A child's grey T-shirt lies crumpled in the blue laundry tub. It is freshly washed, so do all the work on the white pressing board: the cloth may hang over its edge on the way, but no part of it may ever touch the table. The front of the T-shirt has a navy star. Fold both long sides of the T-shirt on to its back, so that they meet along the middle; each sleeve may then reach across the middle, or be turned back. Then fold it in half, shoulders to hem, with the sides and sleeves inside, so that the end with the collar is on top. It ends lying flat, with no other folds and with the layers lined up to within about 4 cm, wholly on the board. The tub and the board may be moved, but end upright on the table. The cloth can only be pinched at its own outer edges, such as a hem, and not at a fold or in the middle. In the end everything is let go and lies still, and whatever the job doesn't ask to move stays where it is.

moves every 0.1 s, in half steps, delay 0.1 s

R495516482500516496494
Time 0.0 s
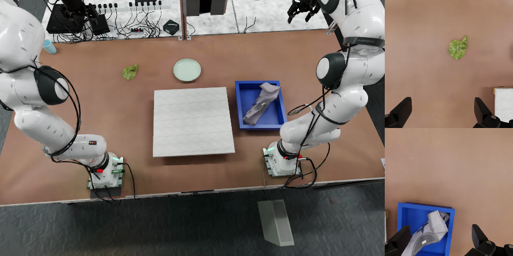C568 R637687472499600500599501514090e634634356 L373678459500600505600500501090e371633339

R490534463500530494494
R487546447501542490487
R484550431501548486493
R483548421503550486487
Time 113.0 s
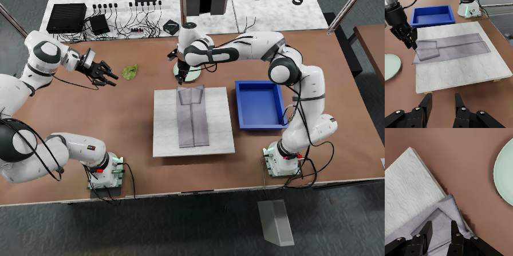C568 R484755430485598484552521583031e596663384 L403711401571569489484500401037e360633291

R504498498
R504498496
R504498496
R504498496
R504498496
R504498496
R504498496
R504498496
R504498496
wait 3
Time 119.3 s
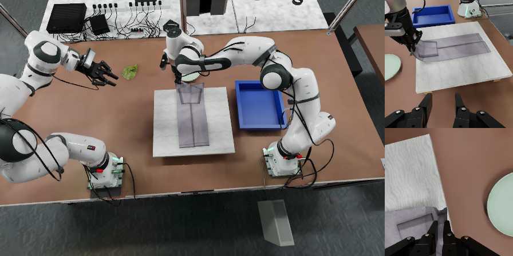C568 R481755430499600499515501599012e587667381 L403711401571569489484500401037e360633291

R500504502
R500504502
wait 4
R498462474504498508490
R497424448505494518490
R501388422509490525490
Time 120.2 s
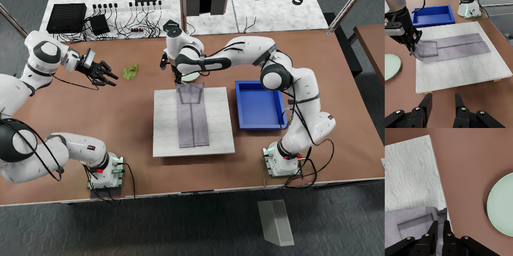C568 R480754430497600499515501599012e588665380 L403711401571569489484500401037e360633291

R516370405510488527490
R532374392519488521490
R541392384523488515490
R543426386526490508490
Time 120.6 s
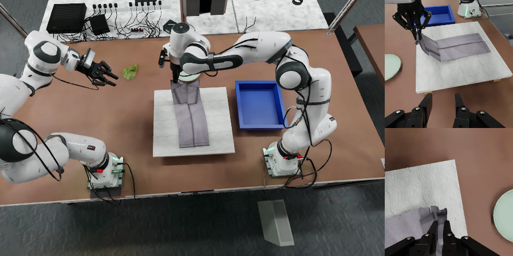C568 R477732415482598503508498600012e598650370 L403711401571569489484500401037e360633291

R540450394526492506490
R536466406524494505490
R530480438518500505490
R528486440518500503490
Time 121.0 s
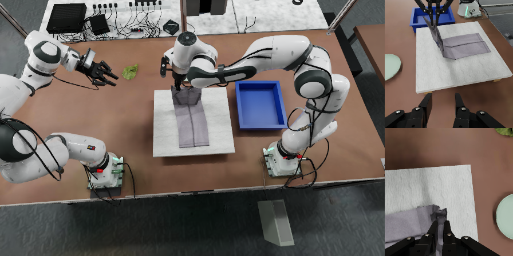C568 R480725399479597512501488599012e605640357 L403711401571569489484500401037e360633291

R522486433518500503490
R519486419520498505490
R516486435518500505490
R518490431518500505490
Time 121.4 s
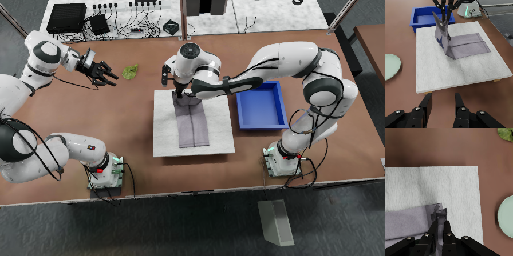C568 R481723390478596516498483599012e608636349 L403711401571569489484500401037e360633291

R518496427520500503490
R517500415522498505490
R514500431518500505490
R514504433522498503490
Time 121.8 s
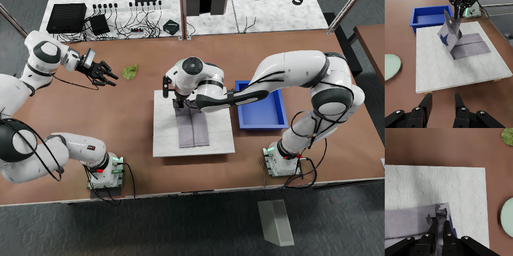C568 R482723376477595522495477597012e611633340 L403711401571569489484500401037e360633291

R514510433524498503490
R512516425526496504490
R510514440522498503490
R510520440522498503490
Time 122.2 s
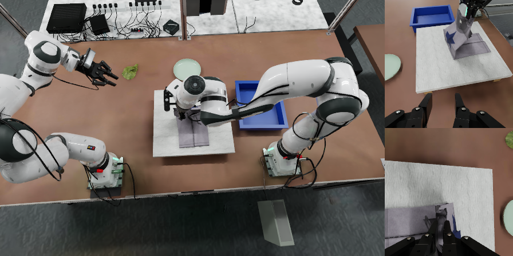C568 R484726366477594527493471595012e612632335 L403711401571569489484500401037e360633291

R507524442524496503490
R506532432526494504490
R503526444520496505490
R501534442518496505490
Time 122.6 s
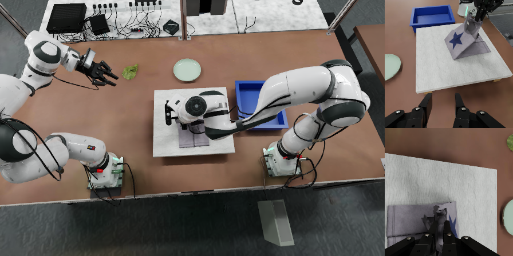C568 R485730356478591535490463592012e612632332 L403711401571569489484500401037e360633291

R497542444520496503490
R496554436520494501490
R493548442514496501490
R492558439510494501490
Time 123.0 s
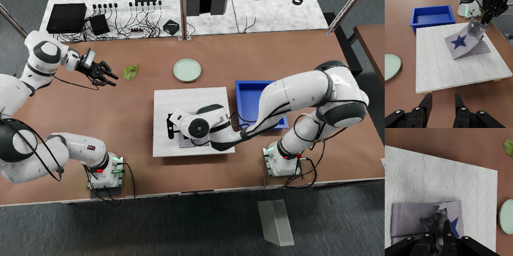C568 R487735348477587544488453587012e611633332 L403711401571569489484500401037e360633291

R489566443512494501490
R490576439514494499490
R487562447508496500490
R485568451508496500490
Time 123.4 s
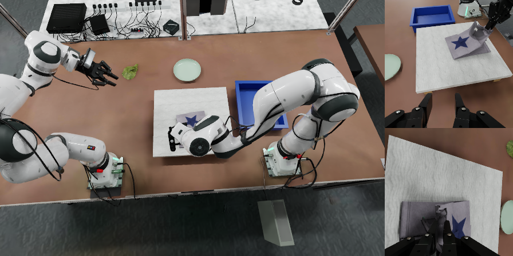C568 R488744341478584550485447583012e605635337 L403711401571569489484500401037e360633291

R480570459512496501490
R478566463512498501490
R479576457510498499490
R477578457508496498490
